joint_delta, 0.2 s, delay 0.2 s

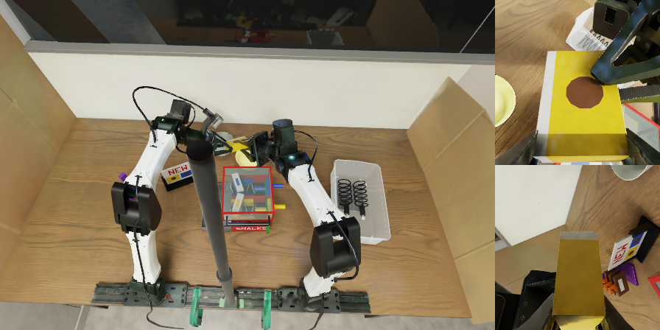R joints 18 95 82 -18 -35 86, 432 -15 279, 49 75 -44, -47 -20 -86, 25. L joints -9 116 113 -59 62 26, 430 37 271, 9 -90 -43, -79 -33 52, 50. Camera -112 -36 1008, 54 0 -84, 3 -100 2

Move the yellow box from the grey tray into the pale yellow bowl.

R500500498500500501475 L500500497500500500465
